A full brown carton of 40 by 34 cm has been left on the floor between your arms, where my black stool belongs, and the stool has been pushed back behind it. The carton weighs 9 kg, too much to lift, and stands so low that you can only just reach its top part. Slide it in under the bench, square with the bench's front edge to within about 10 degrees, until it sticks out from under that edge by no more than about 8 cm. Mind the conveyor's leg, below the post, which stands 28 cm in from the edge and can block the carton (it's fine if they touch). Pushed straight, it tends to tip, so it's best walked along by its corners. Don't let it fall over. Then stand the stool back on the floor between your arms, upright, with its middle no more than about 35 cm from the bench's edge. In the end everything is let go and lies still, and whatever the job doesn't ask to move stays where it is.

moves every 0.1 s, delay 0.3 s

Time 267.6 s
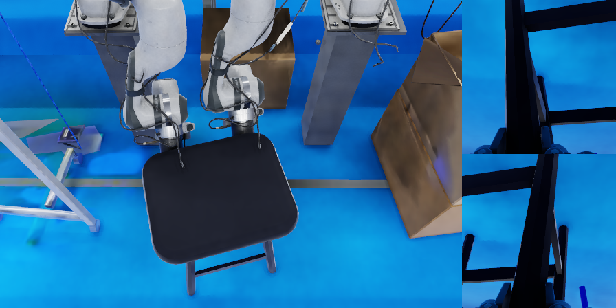C559 R511782400507576435599500511034e532622459 L452781384505578437600502510035e450617439

R510476527497501499490 L510476527497503498490
R511477532496501499490 L511477531497503498490
R511478535496502499490 L512478535497504498490
R511479540496502499490 L512479539497504498490
R511479543496502500490 L512479542496504498490
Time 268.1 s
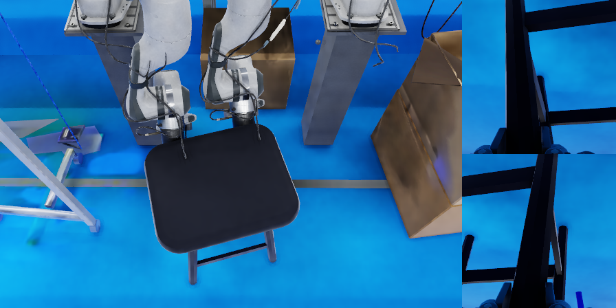C559 R512781409507577437599500511034e530618460 L454780393505579439599502511034e454614441

R511479546496502500490 L512479544496504498490
R511478548496502500490 L512479545496504498490
R508478536496502500490 L510478533496504498490
R508477536496502501490 L509478532496504498490
R508477537496502501490 L509478532496504498490
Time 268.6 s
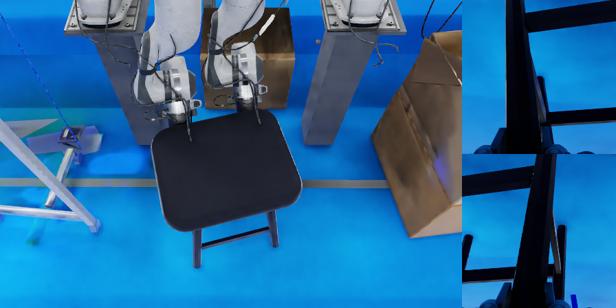C559 R516781424507577436599499511033e525615466 L457780409504579439600502510034e459612445

R507477533496502501490 L508478527496504498490
R507478537496502501490 L509478531495504498490
R507478541496502501490 L509479534495504498490
R506478537496502501490 L509479530495504498490
R507478541497502501490 L509479533495504499490
